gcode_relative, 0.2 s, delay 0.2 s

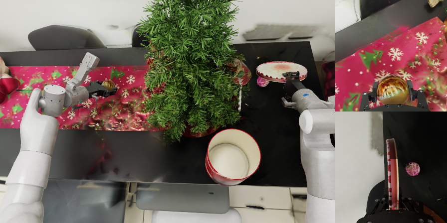R 574 -306 165, 82 -1 -57, -57 -3 -82, 15. L 609 335 86, 61 -33 -72, -50 -86 -3, 53. Camera 156 -2 856, 40 11 -91, 3 -99 -11

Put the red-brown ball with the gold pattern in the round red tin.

T1 G91 G1 X-43.4 Y-32.0 Z-18.1 A-2.3 B-6.2 C-1.1 S0.0
T2 G91 G1 X-44.3 Y-31.0 Z18.8 A4.3 B1.7 C-11.8 S43.2
